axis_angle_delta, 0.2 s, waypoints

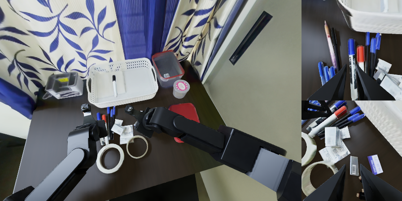R 399 72 34, 19 47 -86, 92 -39 0, 34. L 392 257 23, 48 14 -86, 28 -96 0, 23. Base. Camera 220 24 553, 50 0 -86, 0 -100 0

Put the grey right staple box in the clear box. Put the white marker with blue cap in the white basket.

right position: 0.2 0.0 -0.7; rotation: 0.05 -1.00 -0.05 0.1; gripper: 3.4
left position: -0.1 0.2 -0.5; rotation: 0.76 0.63 0.16 0.3; gripper: 2.2
base: 0.0 0.0 0.0
